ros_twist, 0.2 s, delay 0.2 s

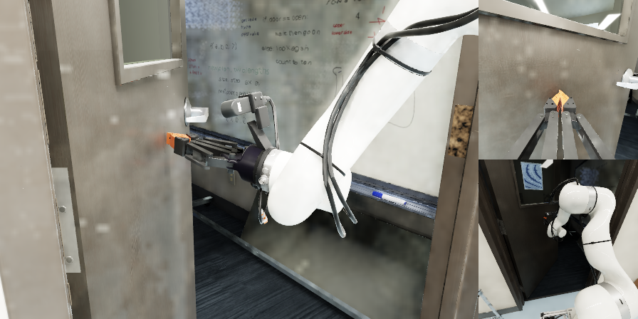R 859 240 444, 89 44 13, 44 -90 0, 5. Camera 105 586 634, 79 -55 -27, -57 -82 0

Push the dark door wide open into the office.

twist: {linear: {x: 0.018, y: 0.019, z: 0.000}, angular: {x: -0.01, y: 0.00, z: 0.05}}
gripper: {position: 0.005}
